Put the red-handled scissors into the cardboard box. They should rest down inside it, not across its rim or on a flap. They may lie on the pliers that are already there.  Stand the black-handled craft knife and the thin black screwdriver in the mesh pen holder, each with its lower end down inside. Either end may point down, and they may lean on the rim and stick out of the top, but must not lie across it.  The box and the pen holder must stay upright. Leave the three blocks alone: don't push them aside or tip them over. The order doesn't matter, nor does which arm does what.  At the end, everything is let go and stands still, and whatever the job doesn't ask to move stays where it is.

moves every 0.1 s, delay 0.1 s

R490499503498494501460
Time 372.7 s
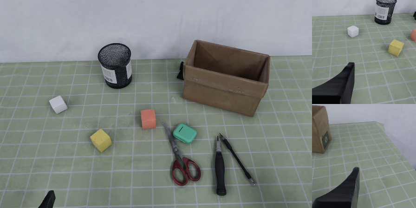C552 R593606292522533592597497477100 L440609290513536592599500486100

R479498506496488503460
R464497510490482508460
R455496512484479512480
R449498513478480513492
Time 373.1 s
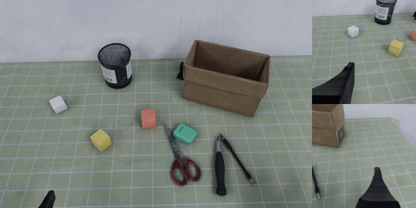C552 R585606294507540591600502491049 L440609290513536592599500486100

R447501514474483513500
R454506512474489510500
R463505510480496506500
R460507512480499504500
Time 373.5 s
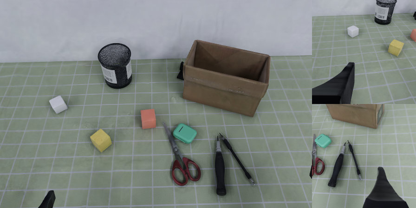C552 R570606297484561578598515509045 L440609290513536592599500486100

R453513515479503500500
R445519516477504497500
R443528513480507494500
R443535510483508490500
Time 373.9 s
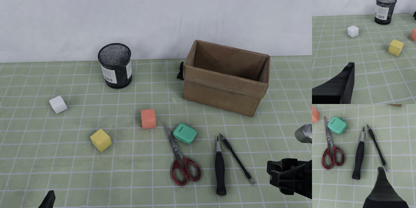C552 R551611301482580557598518505045 L440609290513536592599500486100

R451537506488508489500
R460537504491508489500
R476529503495506490500
R487524503497505491500
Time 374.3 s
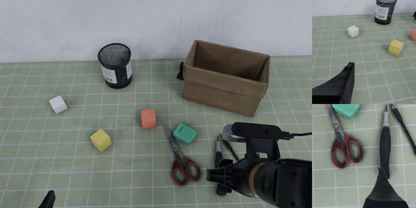C552 R534624302495590544600508495045 L440609290513536592599500486100

R496514503499503493500
R500506503500502496500
R502501503501501497500
R502500503
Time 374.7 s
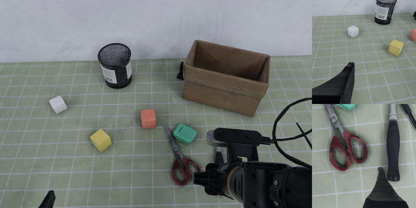C552 R531629302501591542600503492045 L440609290513536592599500486100

R502500503
R502500503
R502500502
R503499502
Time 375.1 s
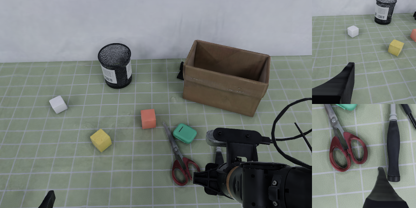C552 R531629303501591542600502492045 L440609290513536592599500486100

R502499502
R502500502
R501500502
R502500501
R502500501
R502500501
R501500501
R502500501
R501500501
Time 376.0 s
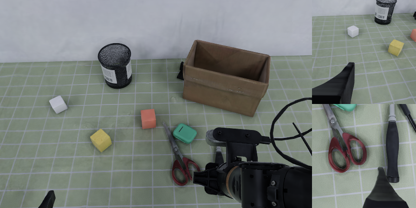C552 R532629303502591542600502492045 L440609290513536592599500486100

hold
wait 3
R501507503
R501515504
R501521505
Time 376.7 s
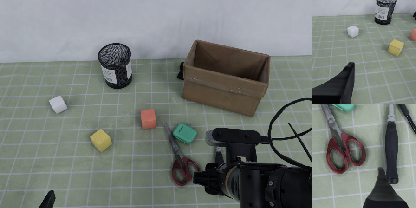C552 R532629303503590543600500492045 L440609290513536592599500486100

R501524506
R501523505
R501521504
R501517501
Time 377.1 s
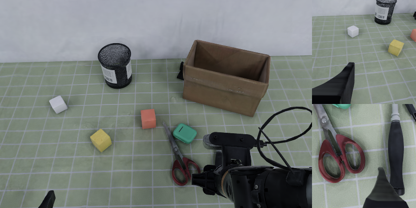C552 R532636305505590543600499492045 L440609290513536592599500486100

R501514500
R501510499
R501508499
R502506498
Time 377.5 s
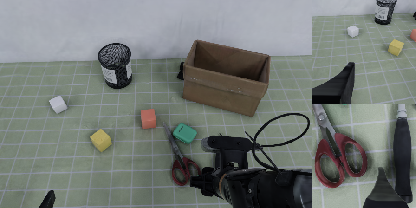C552 R532640306503590543600500492045 L440609290513536592599500486100

R502505498
R502504498499500500495
R502504498499500500495
R502503498499500500492
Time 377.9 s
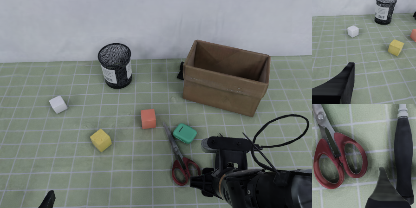C552 R532641306504590544600500492041 L440609290513536592599500486100

R501502498499500500492
R501502498499500501492
R502502498499500501492
R502502498499500500492
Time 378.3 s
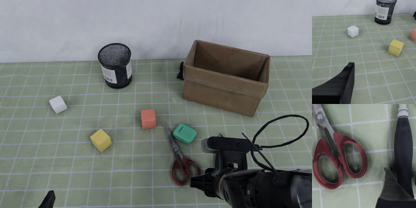C552 R532641306504590543600500492029 L440609290513536592599500486100

R501502498499500500492
R501502498499500501492
R501502498499500501492
R502502498499500500492
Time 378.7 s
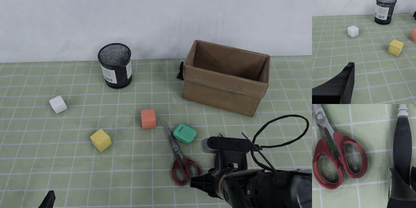C552 R532641306504590543600500492018 L440609290513536592599500486100

R501502498499500500492
R501502498499500501495
R501502498499500501506
R502502498
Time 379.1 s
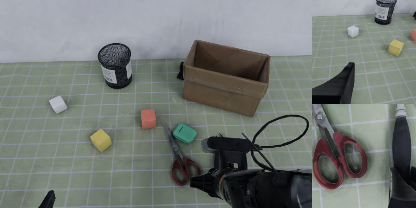C552 R532641306504590543600500492017 L440609290513536592599500486100

R501502498
R501502498
R501502498
R501502498
R501502498
R501502498
R501502498
R502502498
R503501498
R502501498
R502501499
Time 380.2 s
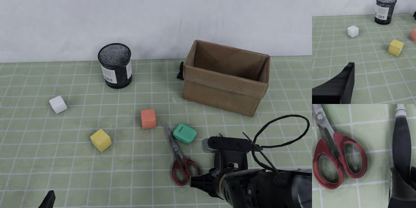C552 R532641306503590543600500492017 L440609290513536592599500486100

R502502498
R502502498
R502501498
R500486498502500504500
R498470498505501509500
R490448501507506519500
R483434504507511527500
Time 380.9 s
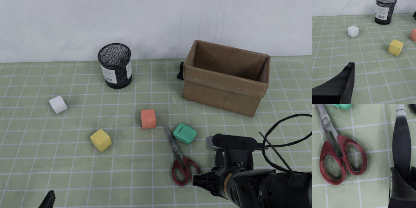C552 R532635306498589546599507491017 L440609290513536592599500486100

R475435509503516530500
R469439515499519531500
R462445521495521531500
R458449524492521530500
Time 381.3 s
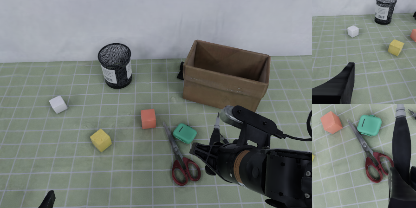C552 R523616309478583550588539474017 L440609290513536592599500486100

R455454528489521529500
R452459530486520529500
R450464534485518529500
R448465537485517529500
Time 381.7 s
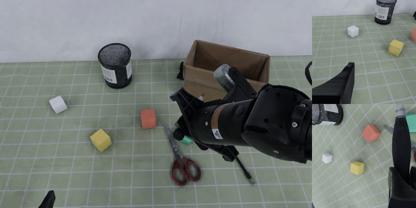C552 R508602319463580548561560448017 L440609290513536592599500486100

R447467542484515530500
R447468545484514531500
R448470549484513532500
R450471552484512532500
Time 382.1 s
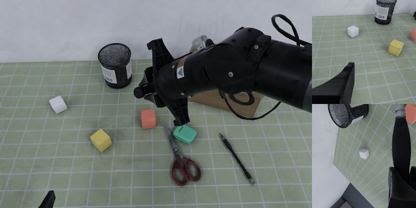C552 R491593333446573542528563428017 L440609290513536592599500486100

R454473555485510533500
R458474557485509534500
R466477559486508535500
R471479560487508535500
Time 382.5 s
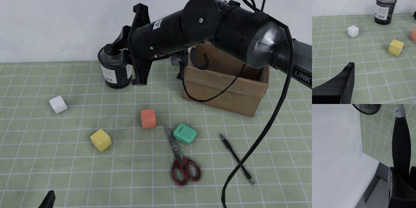C552 R475587353428558540495552415017 L440609290513536592599500486100

R480483553489506532500
R487486545491504528500
R493489532494502521500
R496490523496501516500
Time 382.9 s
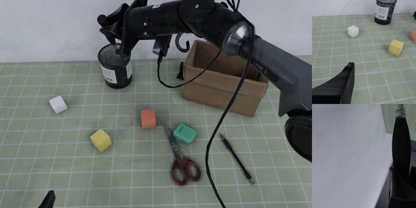C552 R469586372417538541472534410017 L440609290513536592599500486100

R497490510498500510500
R498488502500499506500
R498487498501499504500
R498487497502499503500
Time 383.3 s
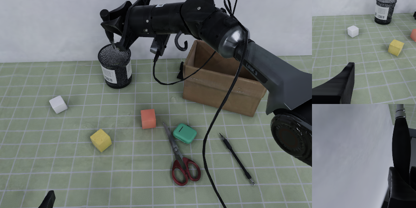C552 R469587376414532541467528410017 L440609290513536592599500486100

R498488497502499502500
R499488498
R499488498
R499488498
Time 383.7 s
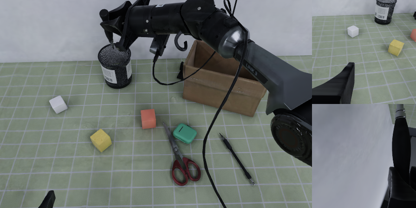C552 R468587376414531541467528410017 L440609290513536592599500486100

R499487498
R499487498
R499487498
R499488498
R499488498
R499488498
R499488498
R499488498
R499488498
R499488498
R499490498
R499493498
R499496498
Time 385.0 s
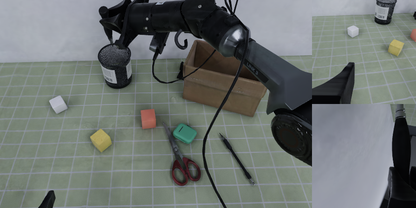C552 R468585376414530541467529410017 L440609290513536592599500486100

R499498498
hold
hold
hold
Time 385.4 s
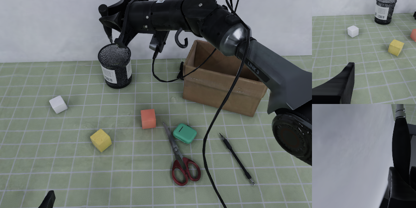C552 R468584376414529541467529410017 L440609290513536592599500486100

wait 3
R499502499
R499502499
R500502500
R500513502
R500523504
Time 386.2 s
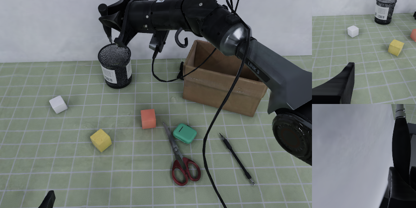C552 R468584376413529541467529410017 L440609290513536592599500486100

R500538507
R500549511
R501556514
R502557514
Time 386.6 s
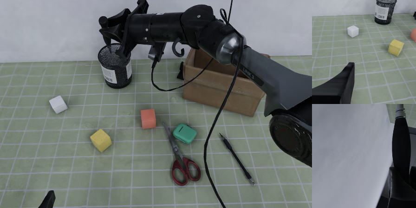C552 R467593376412528539469528409017 L440609290513536592599500486100

R504547513
R504537511
R505526510
R505519508
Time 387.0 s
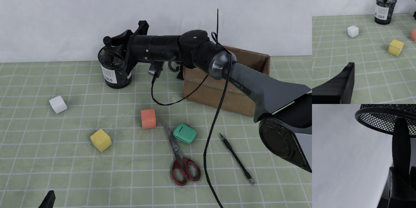C552 R467607378412528539469528409017 L440609290513536592599500486100

R505514507
R505511506
R505511506499501499520
R505511506499501499520
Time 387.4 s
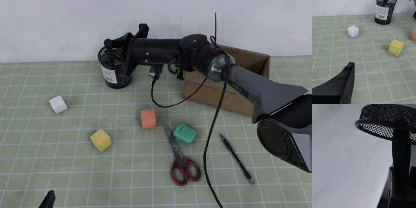C552 R467608378412528539469529409021 L440609290513536592599500486100

R505510506499502499511
R504508505
R503507505
R503507504
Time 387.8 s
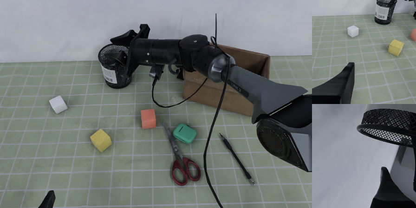C552 R467609379412528539468529410036 L440609290513536592599500486100

R503507504
R503508504
R503507504
R503507504
R503508504
R503508504
R503507504
R503507504
R503507504
R503508504
R503507504
R503507504
R503507503
R503507503
R503507503
R503507503
R503507503
R503507503
R503507503
R503507503
R502506503
R502505502
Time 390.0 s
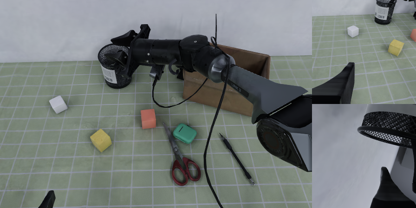C552 R467610379413528540468529410036 L440609290513536592599500486100

R501504502
R501503502
R501502502
R501502502
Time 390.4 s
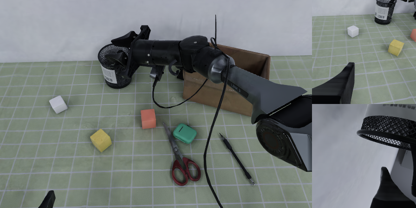C552 R468610379413528540468528410036 L440609290513536592599500486100

R501501502
R501501502
R506494491500499496500
R510487480500498493500
R512484456504493483495
R512482437509489475495
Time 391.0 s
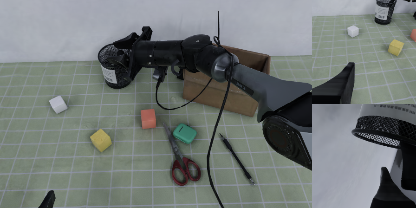C552 R470609375414533538471529409035 L440609290513536592599500486100

R513489426513484470492
R511497422514481469494
R516505426515481470500
R522509431516481470500
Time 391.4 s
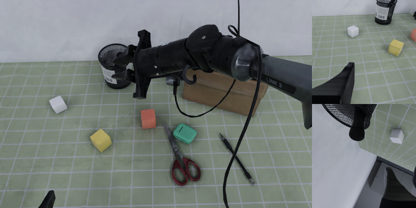C552 R475604352421555529499546411027 L440609290513536592599500486100

R527510438518480471500
R531510444519480471500
R534510449521480472500
R535510454521479473500
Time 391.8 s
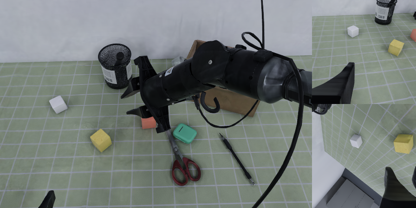C552 R484607330436573524535556425027 L440609290513536592599500486100

R536510460522479474500
R537509465522478475500
R536508470523477476500
R535508474523477476500
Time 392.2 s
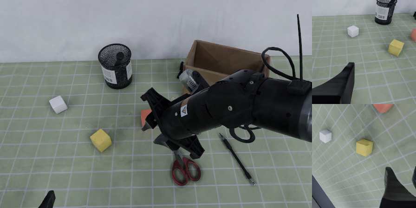C552 R497610316452583528567555451027 L440609290513536592599500486100

R533508479523476477500
R531507483523476478500
R527508487523475478500
R524509489523474478500
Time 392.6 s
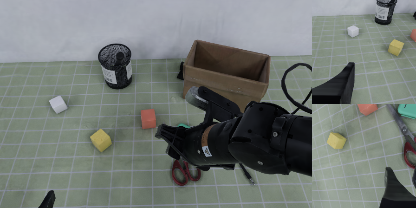C552 R507612309464586536587545479027 L440609290513536592599500486100

R519514493521473478500
R515518496519473477500
R507526501514477478500
R502533505509481479500
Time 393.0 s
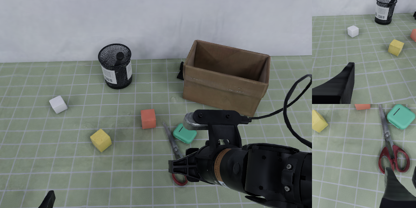C552 R515617306474584547596519518027 L440609290513536592599500486100

R499535506504488484500
R498532505500494488500
R498520503500497494500
R497509502500498497500
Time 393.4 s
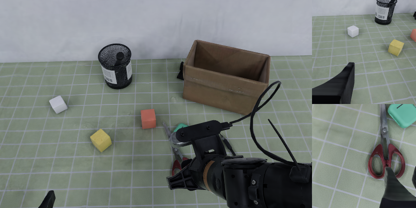C552 R516628308484586548595501530027 L440609290513536592599500486100

R496501502
R496500501
R497501501
R497501501
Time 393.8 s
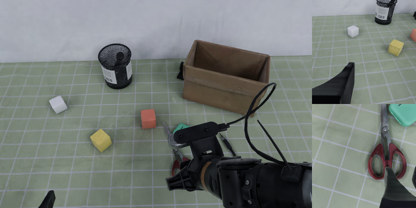C552 R516629308484587548595500531027 L440609290513536592599500486100

R497501501
R497501501
R497501501
R497501501
R498501500
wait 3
R498507502
R497515505
